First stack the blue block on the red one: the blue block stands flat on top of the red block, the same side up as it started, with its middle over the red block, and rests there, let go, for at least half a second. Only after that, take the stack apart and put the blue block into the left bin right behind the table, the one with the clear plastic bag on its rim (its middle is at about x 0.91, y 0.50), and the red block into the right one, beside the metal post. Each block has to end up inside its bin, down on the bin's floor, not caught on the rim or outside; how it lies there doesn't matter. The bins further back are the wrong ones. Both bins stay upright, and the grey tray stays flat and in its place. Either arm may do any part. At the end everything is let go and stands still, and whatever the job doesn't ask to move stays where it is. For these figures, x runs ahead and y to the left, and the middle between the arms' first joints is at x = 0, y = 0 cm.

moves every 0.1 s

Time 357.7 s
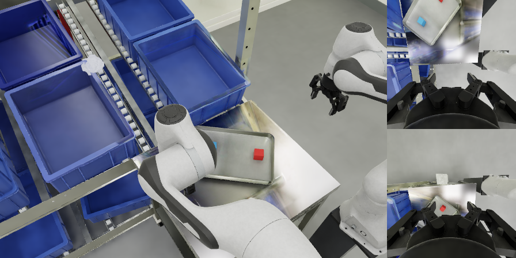C552 R615726453499600498550499414085e679653351 L488724376502600503553502415085e550652273

L503504508500498500500
L506508517500495500500
L512515532499492500492
L515519540499490500492
L518522548499488500489
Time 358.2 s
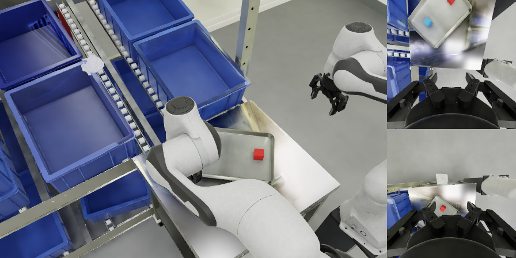C552 R615726453499600498550499414085e679653351 L493731389501600502564501423076e546648282

L519524551500486500494
L520524553500486500493
L520524554499486500500
L519524553499486500500
L518524554499486500500
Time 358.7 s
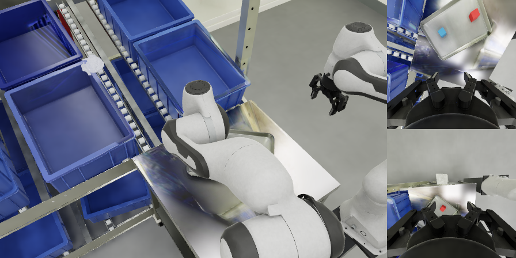C552 R615726453499600498550499414085e679653351 L504744416501600502581500442068e537644306

L517526552499486500500
L517527551499486500500
L517531550500486500500
L517533549500486501500
L516537545499486501500
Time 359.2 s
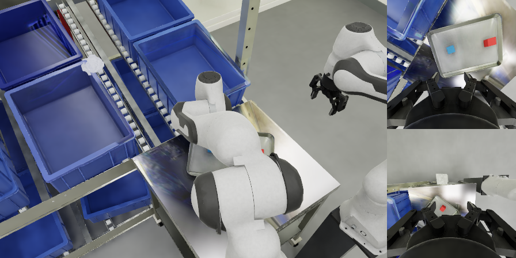C552 R615726453499600498550499414085e679653351 L512758439501600502593500463068e526647329

L515539543499486501500
L511542536499487500500
L509542529500488500500
L505535517500490500500
L503529511500492501500
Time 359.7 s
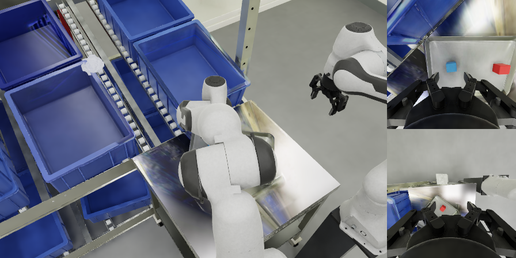C552 R615726453499600498550499414085e679653351 L518779455501600501599499485068e518659351

L500520505499496501500
L500515503
L500507501
hold
hold
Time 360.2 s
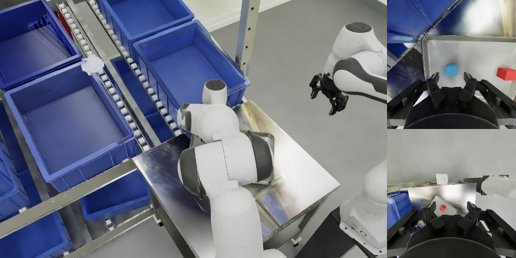C552 R615726453499600498550499414085e679653351 L518786456500600500599499489068e518662355

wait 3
L500510501500497500500
L500519501500493500500
L501525501501494500494
L501523501501497500494
L500513501500499500493
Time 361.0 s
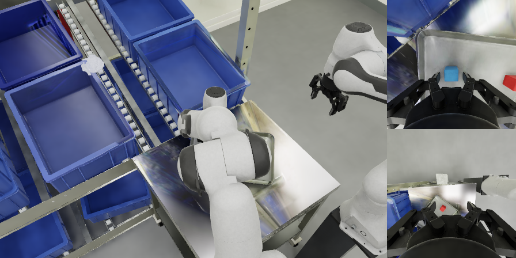C552 R615726453499600498550499414085e679653351 L519794456500600500600500496061e517665358

L500508501
L500504502500500500460
L500502501500500500460
L500501501500500500460
L500501501500500500460
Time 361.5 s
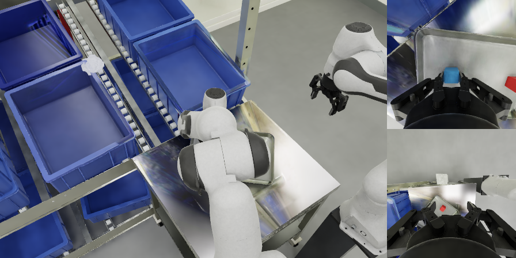C552 R615726453499600498550499414085e679653351 L519796456500600500600500496036e517666359

L500501500500500500463
L500501500500500500466
L500493500500500500466
L500486500500500500466
L501469499
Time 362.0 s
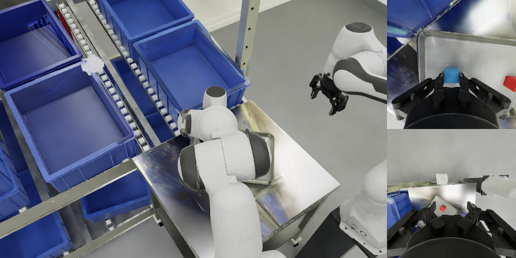C552 R615726453499600498550499414085e679653351 L518792457500600500600500497035e518665358

L504459498500502499490
L520455494500503499490
L534459490500503499490
L551477486499504500490
L556491485499504500490
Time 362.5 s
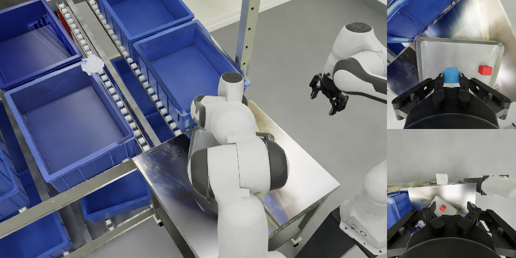C552 R615726453499600498550499414085e679653351 L534774453500600500600500490035e525656348

L557502484500503500490
L556502485501503500490
L550499486501503500490
L546499488500502500490
L534505492500502500490
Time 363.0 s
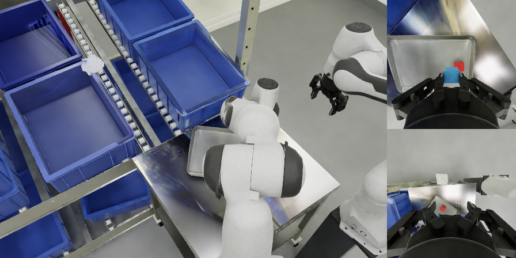C552 R615726453499600498550499414085e679653351 L560775447500600500599500486035e531655346

L527510493
L514513497
L505512499
L499505501
hold
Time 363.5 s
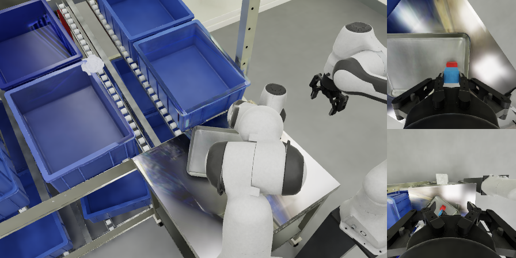C552 R615726453499600498550499414085e679653351 L567780445500600500599500484035e533657349

hold
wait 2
L501506500500498500490
L501513501500496500490
L501516502
L501514503
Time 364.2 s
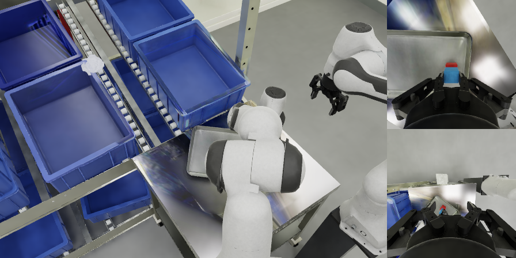C552 R615726453499600498550499414085e679653351 L568784446500600500599500488035e533658351

L500507503
L501505503
L501504502
L500504502
L500502501500500500530
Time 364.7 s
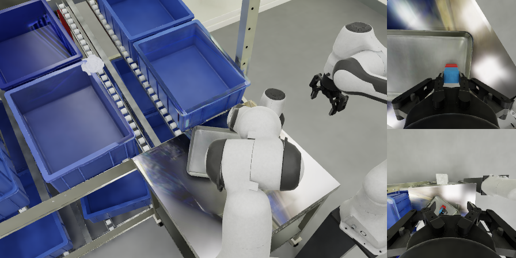C552 R615726453499600498550499414085e679653351 L568786446500600500599500488035e533659353

L500502501500500500530
L500501501500500500530
L500501501500500500522
L500501501500500500514
L500501501500500500506
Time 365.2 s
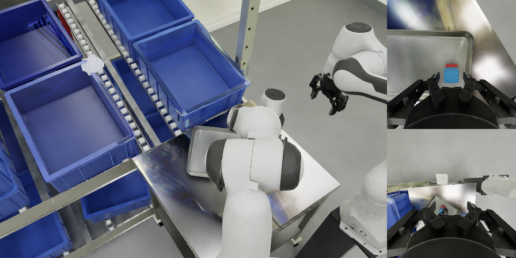C552 R615726453499600498550499414085e679653351 L568787446500600500599500488064e533659353

hold
hold
hold
hold
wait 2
L500500500500500500460
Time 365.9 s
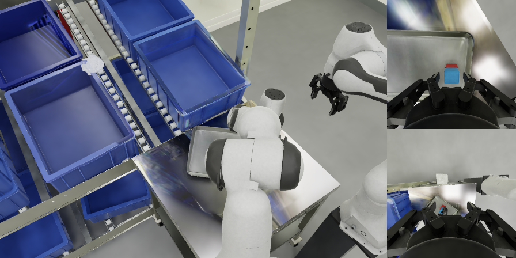C552 R615726453499600498550499414085e679653351 L568787446500600500599500488064e533660353

L500500500500500500460
L500500500500500500460
L500500500500500500460
L500500500500500500460
L500501500500500500466
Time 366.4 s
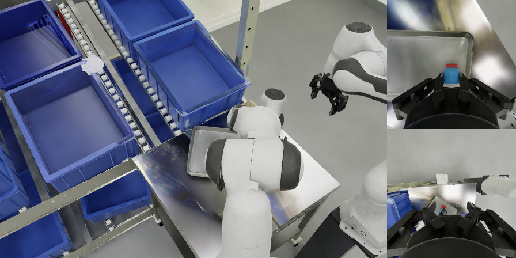C552 R615726453499600498550499414085e679653351 L568787446500600500599500488035e533659353

L500492500500500500466
L499483500500500500466
L494466498500498500490
L489455496500497500490
L472452493501495500490
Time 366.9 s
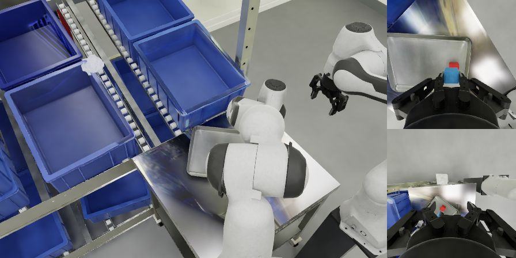C552 R615726453499600498550499414085e679653351 L565775447500600501600501491035e533655347

L460455490501494500490
L447468487502493500490
L444477487502493500490
L442486486502494500490
L441489487502494499490
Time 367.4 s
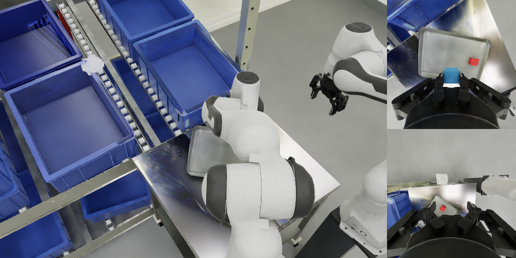C552 R615726453499600498550499414085e679653352 L536758441498600505600502505035e531647329

R493506499500491500500 L440489487502493499490
R485512497500482500500 L440488487502493500490
R479518496500477500492 L441488488502493500490
R478518497500475500492 L441488488502494500490
R479517498501475501491 L440489488502494500490
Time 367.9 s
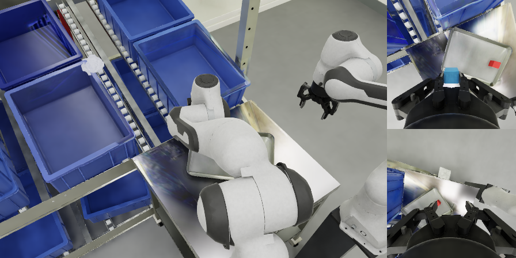C552 R607732450500600498578499438076e679651357 L503752435497600508598502518035e528645322

R479518497501475501500 L441488488502493500490
R479520497500474500493 L441488489502493500490
R479519497500474500495 L441488490502494500490
R478518499500475500500 L440489495501494500490
R480518498500474500500 L440491499501493500490
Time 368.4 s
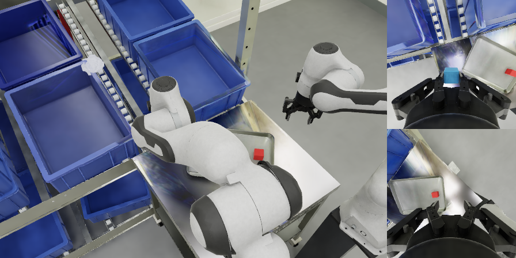C552 R596742448500600498598499482068e677648366 L471746430494599511595502531035e523646321

R480520497500474500500 L439493506502493500490
R479521498500475501500 L438495509502494500490
R480521498501475501500 L440496515502494500490
R481521498501474500500 L441497520501493499490
R481521498500474500500 L442497524502493499490
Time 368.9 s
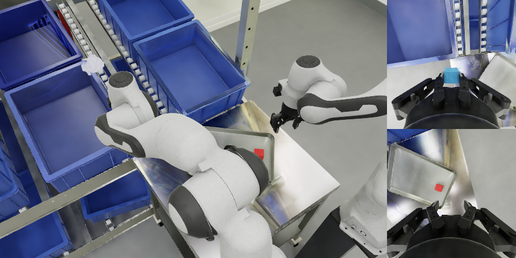C552 R585753446501600499595499530068e671645376 L439744436492599514590501544035e511652333

R481521499500475500500 L442497524502493500490
R481522501500475501500 L442500524502494500490
R482522500500474500500 L443502524501494499490
R482523499500474500500 L446515525501494499490
R482523500500474500500 L450526524501495500490
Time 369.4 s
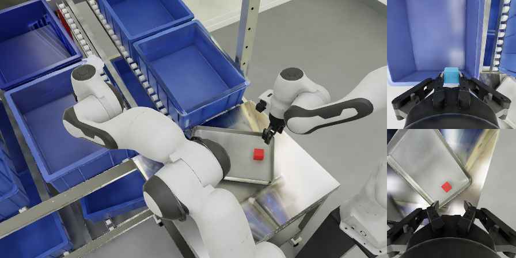C552 R577763445501600500573499568068e662644384 L411747446490598515584501554035e496665348

R484524501500474501500 L466545521
R486525502500475501500 L477554517
R487525502500475501500 L489555511
R487526502500474500500 L493552509
R489526503500475500500 L497541507
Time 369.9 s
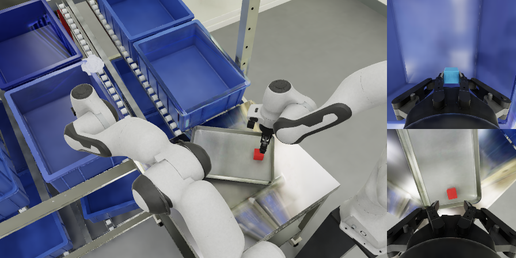C552 R570777445501600501528499596068e648645391 L400776454489598515583501556035e486685359

R491526504500476500500 L497533506
R495521503500486501500 L498521504
R496515503500497501500 L498514503
R498506502 L499505502
hold
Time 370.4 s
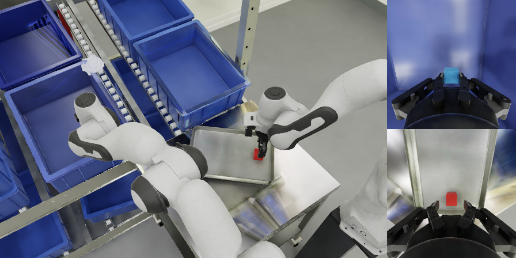C552 R568785446500600501512499599068e640647395 L399786455489598515583501555035e484691361

L500498500
hold
hold
hold
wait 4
R500508500 L500508501
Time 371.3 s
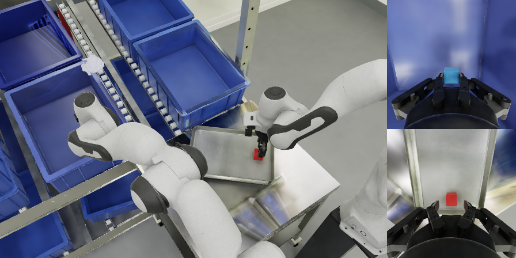C552 R568785446500600501512499599068e640647395 L399785455489598516583500555035e484691361

R501516500 L499516502
R501522500 L498522503
R500522500 L497521504
R499514500500499500491 L498513503
R500510499500499500491 L498508503
